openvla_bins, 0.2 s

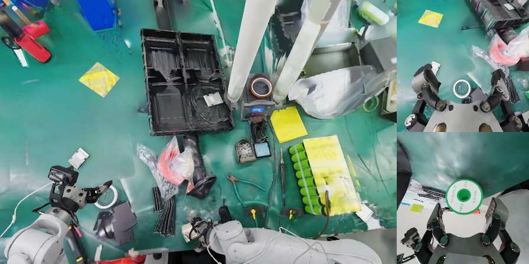R -19 374 862, -49 22 84, 38 93 -2, 104. L -345 140 749, 24 -61 76, 96 27 -8, 120. Camera 972, 0 -25 -97

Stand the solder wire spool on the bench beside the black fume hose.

127 129 131 128 128 128 212 128 128 128 128 128 128 255
